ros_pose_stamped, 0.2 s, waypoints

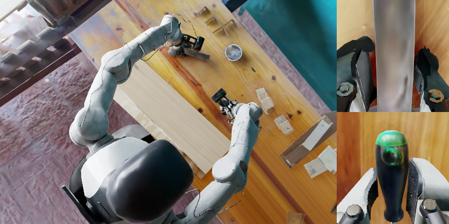R 529 -13 16, -3 40 -92, 100 7 0, 25. L 560 335 13, 22 -35 -91, -85 -53 0, 33. Camera 177 44 1456, 8 7 -99, 77 -63 2
right_pose: {position: {x: 0.5287, y: -0.0129, z: 0.0159}, orientation: {x: -0.667, y: -0.716, z: -0.141, w: 0.150}}
right_gripper: {position: 0.0251}
left_pose: {position: {x: 0.5599, y: 0.3346, z: 0.0131}, orientation: {x: 0.856, y: -0.473, z: 0.182, w: 0.101}}
left_gripper: {position: 0.0327}

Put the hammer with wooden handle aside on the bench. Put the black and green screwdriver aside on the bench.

right_pose: {position: {x: 0.5279, y: -0.0135, z: 0.0149}, orientation: {x: -0.666, y: -0.717, z: -0.140, w: 0.151}}
right_gripper: {position: 0.0556}
left_pose: {position: {x: 0.5609, y: 0.3355, z: 0.0143}, orientation: {x: 0.857, y: -0.473, z: 0.181, w: 0.099}}
left_gripper: {position: 0.0564}
